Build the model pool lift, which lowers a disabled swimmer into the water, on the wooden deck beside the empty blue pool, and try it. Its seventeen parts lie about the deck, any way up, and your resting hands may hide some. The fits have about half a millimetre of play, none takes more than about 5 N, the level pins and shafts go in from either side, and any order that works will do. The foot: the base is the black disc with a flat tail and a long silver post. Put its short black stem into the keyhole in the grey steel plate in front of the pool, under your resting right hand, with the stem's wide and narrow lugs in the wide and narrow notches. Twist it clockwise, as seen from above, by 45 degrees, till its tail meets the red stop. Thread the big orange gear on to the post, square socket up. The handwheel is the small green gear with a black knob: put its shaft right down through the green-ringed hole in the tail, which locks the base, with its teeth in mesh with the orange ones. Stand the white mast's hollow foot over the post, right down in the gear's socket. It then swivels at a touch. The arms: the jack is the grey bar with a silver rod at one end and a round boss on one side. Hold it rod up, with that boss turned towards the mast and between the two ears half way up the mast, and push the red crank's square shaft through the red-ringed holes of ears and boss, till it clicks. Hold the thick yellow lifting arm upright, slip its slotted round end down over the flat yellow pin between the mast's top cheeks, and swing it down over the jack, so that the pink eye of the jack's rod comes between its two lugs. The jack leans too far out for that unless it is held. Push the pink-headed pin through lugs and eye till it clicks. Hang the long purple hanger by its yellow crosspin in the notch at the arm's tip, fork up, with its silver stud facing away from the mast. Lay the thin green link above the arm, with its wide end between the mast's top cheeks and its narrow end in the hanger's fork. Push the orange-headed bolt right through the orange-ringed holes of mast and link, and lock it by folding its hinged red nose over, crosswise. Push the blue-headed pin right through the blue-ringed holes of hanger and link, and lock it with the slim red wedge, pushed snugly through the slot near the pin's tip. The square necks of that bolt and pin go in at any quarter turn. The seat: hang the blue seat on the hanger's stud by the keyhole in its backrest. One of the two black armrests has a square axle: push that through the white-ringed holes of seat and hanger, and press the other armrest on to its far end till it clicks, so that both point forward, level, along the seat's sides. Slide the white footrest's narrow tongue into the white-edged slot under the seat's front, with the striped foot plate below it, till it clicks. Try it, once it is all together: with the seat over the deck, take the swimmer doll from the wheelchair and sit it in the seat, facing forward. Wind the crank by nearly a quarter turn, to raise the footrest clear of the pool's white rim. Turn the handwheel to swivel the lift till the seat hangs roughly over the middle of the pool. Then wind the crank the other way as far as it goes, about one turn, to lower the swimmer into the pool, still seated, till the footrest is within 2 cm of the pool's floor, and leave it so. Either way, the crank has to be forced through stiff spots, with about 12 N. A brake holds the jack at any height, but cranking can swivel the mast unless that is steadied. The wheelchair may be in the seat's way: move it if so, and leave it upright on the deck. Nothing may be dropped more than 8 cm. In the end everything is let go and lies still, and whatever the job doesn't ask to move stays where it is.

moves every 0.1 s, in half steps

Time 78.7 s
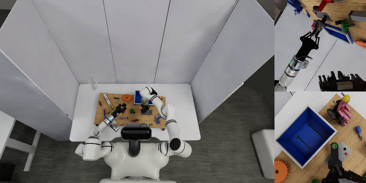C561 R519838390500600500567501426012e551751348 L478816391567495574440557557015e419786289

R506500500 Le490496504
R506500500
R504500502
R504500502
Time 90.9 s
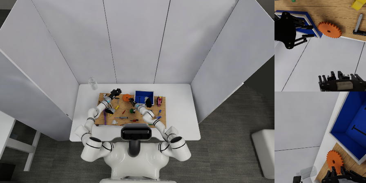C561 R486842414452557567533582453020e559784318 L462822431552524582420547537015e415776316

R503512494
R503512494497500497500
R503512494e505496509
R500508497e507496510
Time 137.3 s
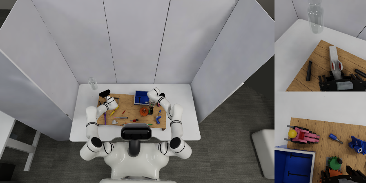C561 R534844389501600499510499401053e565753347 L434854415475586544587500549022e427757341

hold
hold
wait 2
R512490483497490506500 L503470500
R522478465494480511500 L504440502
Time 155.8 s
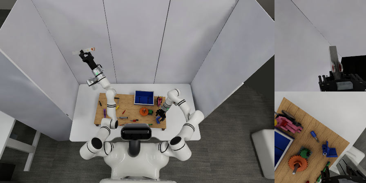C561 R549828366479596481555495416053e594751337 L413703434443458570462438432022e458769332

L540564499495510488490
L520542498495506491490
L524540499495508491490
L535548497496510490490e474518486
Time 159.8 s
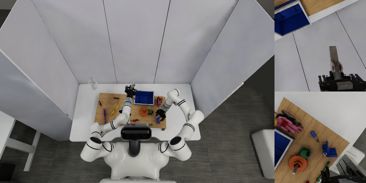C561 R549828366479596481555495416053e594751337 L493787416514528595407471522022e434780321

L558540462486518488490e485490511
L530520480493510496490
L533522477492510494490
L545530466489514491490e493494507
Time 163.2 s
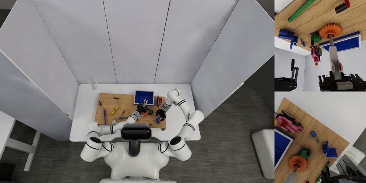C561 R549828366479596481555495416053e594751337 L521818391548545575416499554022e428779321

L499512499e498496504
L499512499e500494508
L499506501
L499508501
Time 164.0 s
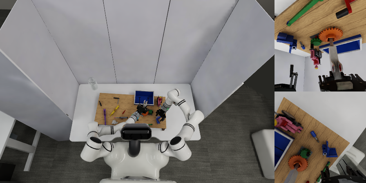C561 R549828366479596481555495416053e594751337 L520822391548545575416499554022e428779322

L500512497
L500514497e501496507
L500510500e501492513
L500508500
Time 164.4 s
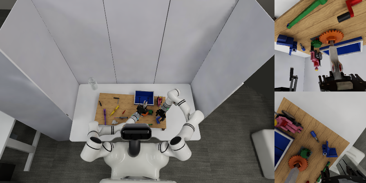C561 R549828366479596481555495416053e594751337 L520824391548545575416500554022e428778322

L500510500
L500512500
L500510497
L500510497
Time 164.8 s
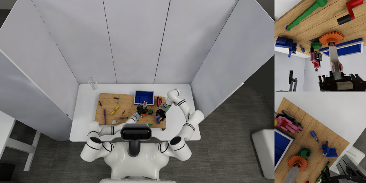C561 R549828366479596481555495416053e594751337 L520826391548545575416499554022e429779322

L500512500
L500512500
L500508497
L500510497
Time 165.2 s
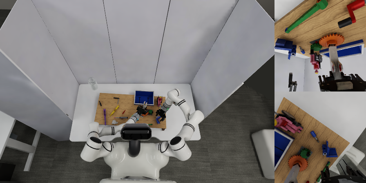C561 R549828366479596481555495416053e594751337 L520828391548545575416499554022e429779321

L500512497e503498503
L500514497e503498503
L500508500
L500510500
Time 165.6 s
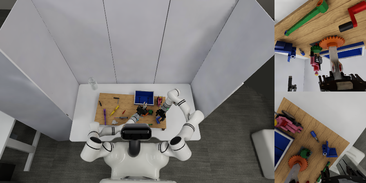C561 R549828366479596481555495416053e594751337 L520830391548545575416499554022e429779321

L501512499
L500512497
L500510497
L500510500
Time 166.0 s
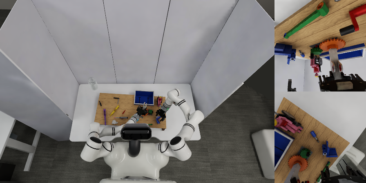C561 R549828366479596481555495416053e594751337 L520832391548545575416499554022e430780321

L500506500
hold
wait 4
R490474498503504503500
R480446494508508506500
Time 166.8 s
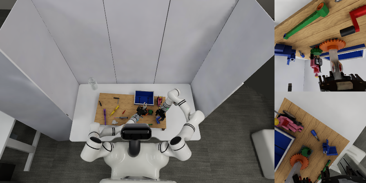C561 R547824366477596483553497415053e595751337 L520832391548545575416499554022e430780320

R473424492512508508500
R475414491512508508500
R473412492514510509500
R475414491514510509500
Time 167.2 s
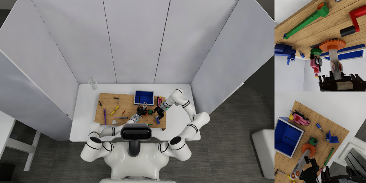C561 R541806364470595494545509411053e600746335 L520832391548545575416499554022e430780320

R478428491511506506500
R482440492510506505500e504486502
R485452495508504506500e501492501
R487462495507502504500
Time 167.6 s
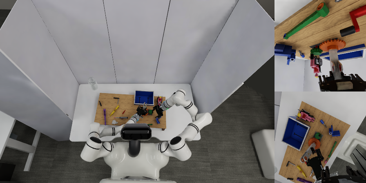C561 R537795363465594501540516410053e602743335 L520832391548545575416499554022e430780320

R494478497
R499492499
hold
hold
L501500499500506500490
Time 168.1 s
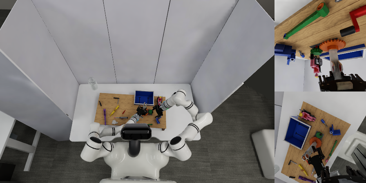C561 R537793362465594502540517410053e602742335 L520832391549545575416500555022e429779321

L501496501500514500490
L501496501500520500490
L501498501501522501490
L503498500501522501490
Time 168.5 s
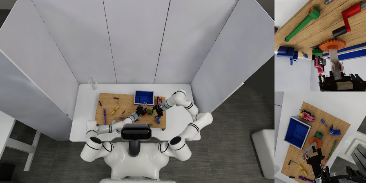C561 R537793362465594502540517410053e602742335 L521832391558545568424500565022e424776324

L503498500503522500490
L501498499503520500490e477488502
L501498499501518501490
L500498500500512500490
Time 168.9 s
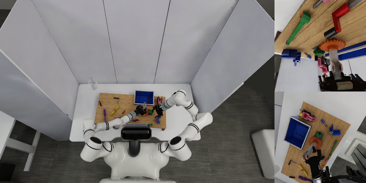C561 R537793362465594502540517410053e602742335 L521832391566545560433500574022e420773325

hold
hold
hold
hold
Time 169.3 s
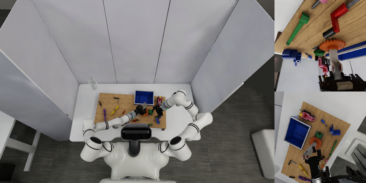C561 R537793362465594502540517410053e602742335 L521832390567545559434500575022e420772325

hold
L501498501501500501514
L501498501501500501508
L500496500500500500506
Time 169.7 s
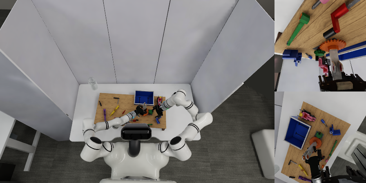C561 R537793362465594502540517410053e602742335 L521832390567545559434500575030e420772326

L499496501
hold
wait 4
R493510501504486499500 L484490485
R486522502510470499500 L468480472
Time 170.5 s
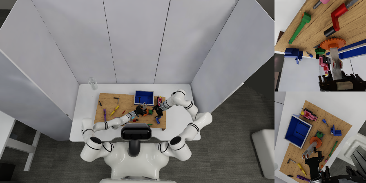C561 R536794362465594502547519414053e602743335 L519830388567545559434500575030e417770326

R480528502511466500500 L457484474498502504500
R480528502511468500500 L455488481498506507500
R483526502513468499472 L461490487498510510495
R481526504513466499472 L466492490497512511495
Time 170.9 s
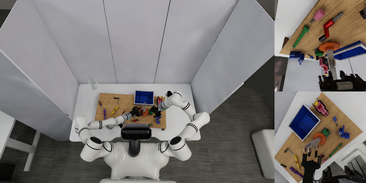C561 R532799363466594502568526431036e599746336 L512827384568549554438498579027e409763327

R480528502511466500482 L471492492497512511500e474454516
R480528502511466500500 L472494493497512511500e477456513
R482528501511466500500 L473494492494512508500
R483528502513468499500 L473494495497512508500
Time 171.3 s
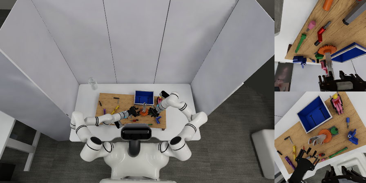C561 R529805363465594502583532454026e597749336 L506826382569556547446496584026e405752331

R481528504513468499500 L466494493495514513500
R480526502511466500500 L462496489494518514500
R480526502511466500500 L454498491494524517500
R481526504513468499500 L445508488492526521500
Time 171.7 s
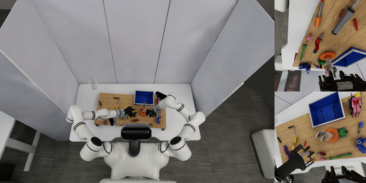C561 R525810364465594502592534480026e595752336 L497826379568565534460495591026e404739336

R481526504513468499500 L441514489494526522500
R481526504513466499500e482522501 L444522487492528521500
R481526504511466500500e482524501 L443534485491528522500
R480528499511466500500 L445540485491528522500
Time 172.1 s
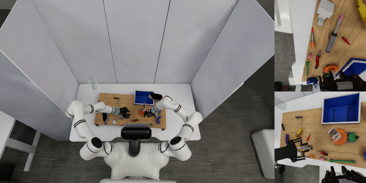C561 R522815364465594502594534508026e592755337 L485832377561577517479495598026e407729339

R489520500506482500500 L471524489495516513500
R487518501506482500500 L472528485495516513500
R487524504510470499500 L458542482491522517500
R481526504513466499500 L455540487494522517500
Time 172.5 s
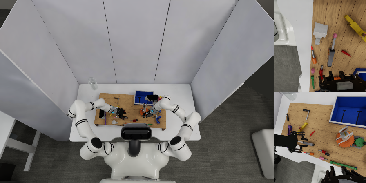C561 R519819365466594501590533528026e590757337 L477839375554584506493498600026e409730341

R481526504513468499500 L468532483494520514500
R480526502513466499500 L485518490496512507500
R480528502513466499500 L497506497e493518493
R481528504513466499500 Le486518488
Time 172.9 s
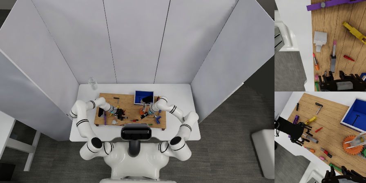C561 R515825365466594502580528553026e588758338 L474841373550586500500500600026e410733342

R481526504513466499500 L494506497
R481526504511468500500 L497504497
R480526502511466500500
R481528504513466499500 Le488516490
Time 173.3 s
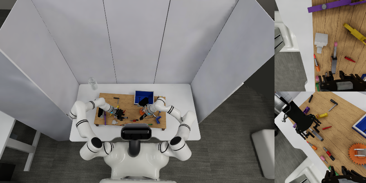C561 R512830365466594501563522574026e585760338 L474842373550586500500500600026e409735341

R480526505514466501500e482518498 Le485520487
R481526504513466499500e482518498 L494504497
R482528501511468500500 L497502500
R482528501513466499500
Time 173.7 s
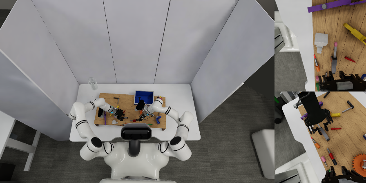C561 R508835366466594502542514590026e582762338 L474842373550586500500500600026e408737340

R480528502513466499500
R487516501507482499500 Le488520487
R490514501506486500500 Le486522485
R489516502508478500500 L497502497
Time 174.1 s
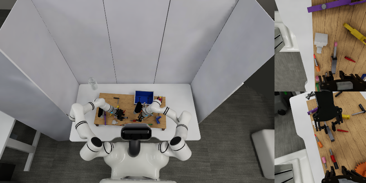C561 R506839366466594502526507596026e580762338 L474842372550587500500500600026e407739338

R489518502507480499500
R493510501504488499500 L501496504
R496508501504490499500
R494510503506488500500
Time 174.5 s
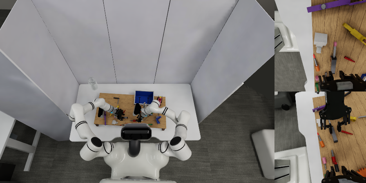C561 R504841367466594502515504599026e579763339 L474842373550587500500500600026e407739338

R493512501506488500500 Le492514491
R493512501504488499500 Le493514490
R493512501504486499500 L500504497
R493508501503490500500
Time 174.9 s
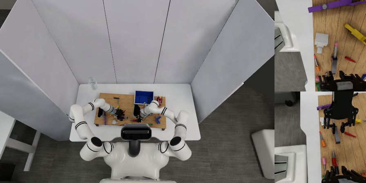C561 R503843367466594502506500600026e577763339 L474842372550586500500501600026e406741337

R496506498
hold
hold
hold
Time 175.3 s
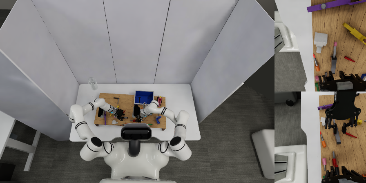C561 R503843367466594502506500600026e577763339 L474842373550587500500500600026e406741337

hold
hold
hold
R496516501
R490530504
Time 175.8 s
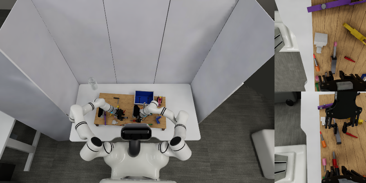C561 R502845367466594502505500600026e576764339 L474842373550587500500500600026e406742337

R487534501 L507514499
R489530500 L513526499500498500500
R490522498 L513526496
R494518500 L510520499
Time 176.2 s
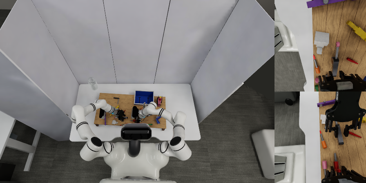C561 R500850367466594502505500600026e573766338 L476846373550586500499500600026e408744337

R494516500 L508518500
R496514501 L508514500
R497510500 L506512500
R497508500 L504510499
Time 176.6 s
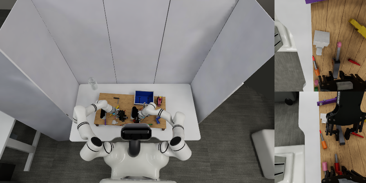C561 R499853367466594502505500600026e572767338 L477849373550586500499500600026e410747338

R497508500 L506510497
R497510500 L506512500
R499506501 L503508500
R499504501501500501489 L503504500500500500489
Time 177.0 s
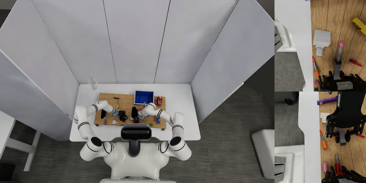C561 R499854367466594502505500600024e571768338 L478851373550586500499500600024e411748338

R499504501501500501489 L503504500501500501489
R499504499500500500478 L501504499501500501478e499510496
R500502500500500500484 L501500499500502500484e497510494
R500500500500500500487 L500500497500502500487
